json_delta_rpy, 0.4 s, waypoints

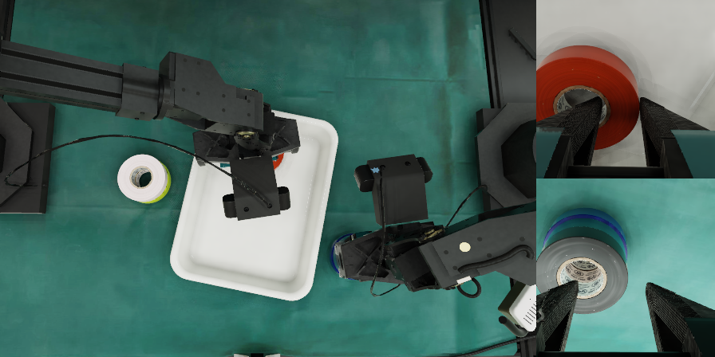R -148 -181 84, 2 -1 -100, 15 -99 1, 45. L 9 18 28, -1 2 -100, -16 99 2, 24. Camera -137 3 676, 16 -3 -99, 1 -100 3

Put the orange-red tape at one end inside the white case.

{"right": {"position": {"x": 0.1, "y": -0.3, "z": -0.2}, "rotation": {"roll": -0.1, "pitch": 0.0, "yaw": -0.1}, "grip": 0.69}, "left": {"position": {"x": 0.0, "y": -4.6, "z": 5.8}, "rotation": {"roll": -1.0, "pitch": 0.0, "yaw": 0.0}, "grip": 0.15}}
